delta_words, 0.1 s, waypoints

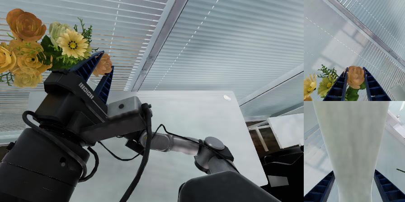R -33 662 316, -90 -5 43, -21 -80 -56, 73. L 4 279 209, 29 1 96, 61 76 -20, 32. Camera 856, 29 84 45, 95 -32 0

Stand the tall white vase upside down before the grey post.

R right 19 down 4 away 4 tipnear 9 cw 2 tipleft 3 close 41 L up 1 near 1 tipaway 0 close 32
